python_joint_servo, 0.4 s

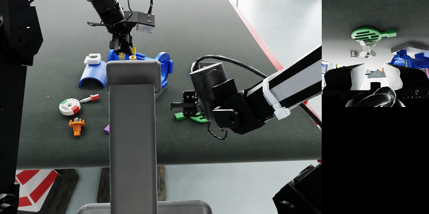R joints 33 78 22 21 25 20, 320 -133 96, 83 3 -55, -1 100 4, 35. L joints -20 126 120 -64 9 72, 468 54 173, 26 -27 -93, 96 -2 28, 25. Camera -163 -18 507, 75 -2 -66, -3 -100 -1
right.servo_j([0.569, 1.365, 0.381, 0.360, 0.443, 0.351])
right.gripper.move(0.035)
left.servo_j([-0.342, 2.203, 2.100, -1.119, 0.154, 1.252])
left.gripper.move(0.025)

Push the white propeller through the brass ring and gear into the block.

right.gripper.move(0.034)
left.servo_j([-0.349, 2.350, 2.365, -1.232, 0.254, 1.549])
left.gripper.move(0.000)
